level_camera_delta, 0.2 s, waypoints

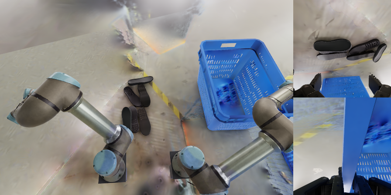R 1027 992 672, 0 76 65, -100 1 -2, 16. L -521 1040 586, 70 69 19, -14 -12 98, 87. Camera 1458, -1 85 52, 100 1 0

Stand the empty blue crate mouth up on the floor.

R500499500498500501492 L500500500500500500501
